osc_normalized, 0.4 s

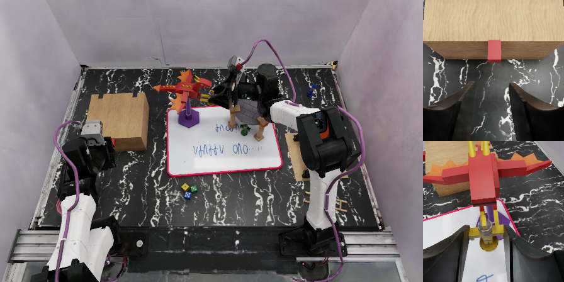R 458 1 182, 24 97 -9, 97 -24 -6, 40. L 267 348 122, 86 5 -50, 6 -100 0, 41. Camera -168 12 930, 51 -1 -86, 0 -100 1

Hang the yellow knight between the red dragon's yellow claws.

[-0.002, -0.005, -0.006, -0.001, 0.005, 0.000, 1.00, 0.000, 0.000, 0.000, 0.000, 0.000, 0.000, 0.07]
